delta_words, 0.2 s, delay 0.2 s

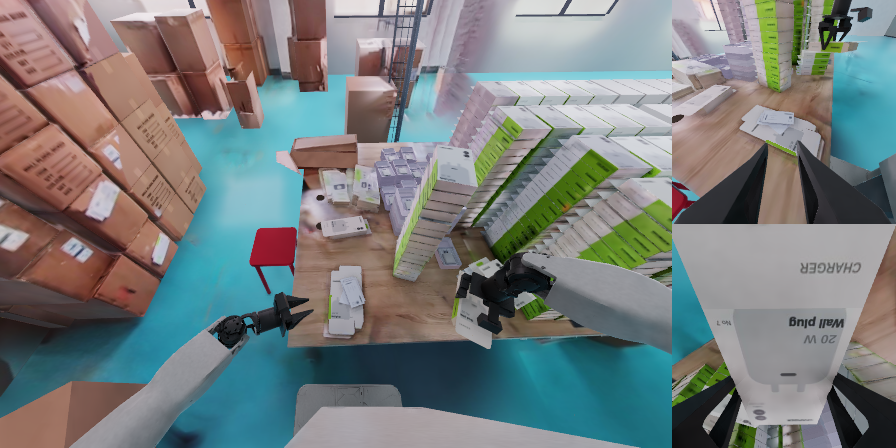R 402 627 205, -3 100 1, -88 -3 48, 86. L -87 667 205, 87 29 39, 41 0 -91, 34. Base. Head 0 52. Camera 804, 0 78 62, 100 0 0

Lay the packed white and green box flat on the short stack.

R right 40 down 2 away 21 tipaway 1 ccw 5 tipright 1 close 11 L tipaway 0 close 1 B500500500
